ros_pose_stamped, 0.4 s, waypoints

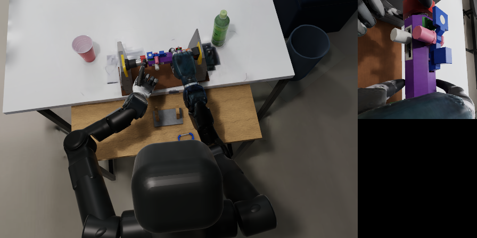R 613 -32 197, 60 51 -62, 71 3 71, 41, tips -20 93 157, -25 154 173, -25 101 110, -42 106 103, -57 111 98. L 608 73 200, 90 -27 34, 38 11 -92, 49, tips 7 87 166, 3 146 183, 26 102 112, 42 102 104, 58 110 101. Camera 7 -12 1219, 32 -2 -95, -11 -99 -1
right_pose: {position: {x: 0.6129, y: -0.0320, z: 0.1969}, orientation: {x: 0.550, y: 0.711, z: 0.428, w: 0.089}}
right_gripper: {position: 0.0412}
right_thumb: {thumb_x: -0.0197, thumb_y: 0.0929, thumb_z: 0.1574}
right_index: {index_x: -0.0250, index_y: 0.1542, index_z: 0.1725}
right_middle: {middle_x: -0.0248, middle_y: 0.1007, middle_z: 0.1096}
right_ring: {ring_x: -0.0417, ring_y: 0.1056, ring_z: 0.1030}
right_little: {little_x: -0.0571, little_y: 0.1113, little_z: 0.0979}
left_pose: {position: {x: 0.6075, y: 0.0727, z: 0.2002}, orientation: {x: -0.291, y: 0.494, z: -0.599, w: 0.559}}
left_gripper: {position: 0.0488}
left_thumb: {thumb_x: 0.0067, thumb_y: 0.0866, thumb_z: 0.1661}
left_index: {index_x: 0.0034, index_y: 0.1464, index_z: 0.1830}
left_middle: {middle_x: 0.0260, middle_y: 0.1019, middle_z: 0.1122}
left_ring: {ring_x: 0.0421, ring_y: 0.1025, ring_z: 0.1036}
left_little: {little_x: 0.0578, little_y: 0.1096, little_z: 0.1010}

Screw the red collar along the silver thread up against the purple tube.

right_pose: {position: {x: 0.6121, y: -0.0296, z: 0.1962}, orientation: {x: 0.548, y: 0.714, z: 0.428, w: 0.088}}
right_gripper: {position: 0.0000}
right_thumb: {thumb_x: -0.0194, thumb_y: 0.0924, thumb_z: 0.1576}
right_index: {index_x: -0.0250, index_y: 0.1537, index_z: 0.1725}
left_pose: {position: {x: 0.6062, y: 0.0726, z: 0.1927}, orientation: {x: -0.132, y: 0.361, z: -0.646, w: 0.660}}
left_gripper: {position: 0.0277}
